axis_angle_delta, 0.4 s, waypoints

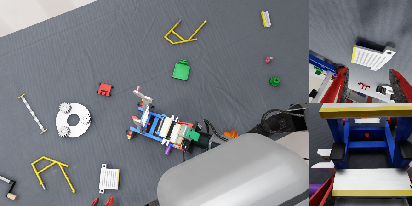R 265 -44 48, 64 59 -49, 67 -74 -1, 72. L 168 286 75, 43 -42 -80, 32 90 -30, 45. Camera 217 68 923, 21 -10 -97, -44 -90 0

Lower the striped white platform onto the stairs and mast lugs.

right rotation: -0.32 0.31 -0.89 0.1; gripper: 3.1
left position: -0.1 1.7 -0.3; rotation: 0.73 -0.18 -0.66 5.2
